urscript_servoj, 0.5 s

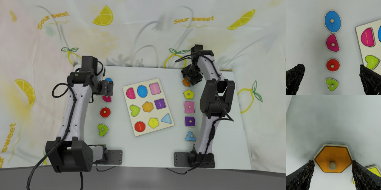R joints 0 131 105 -64 0 55, 438 -228 22, -1 -1 -100, -83 -56 1, 63. L joints 3 83 72 -64 1 2, 300 243 161, 26 -1 -97, -1 -100 1, 93. Camera -5 42 910, 36 -1 -93, 3 -100 2
servoj([0.0020, 2.2925, 1.8304, -1.1131, 0.0038, 0.9683]) # right
rq_move(84) # right
servoj([0.0507, 1.4462, 1.2538, -1.1187, 0.0196, 0.0435]) # left
rq_move(2) # left

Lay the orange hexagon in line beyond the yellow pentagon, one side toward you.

servoj([0.0169, 1.7644, 1.4348, -1.1588, 0.0324, 0.6563]) # right
rq_move(1) # right
rq_move(1) # left
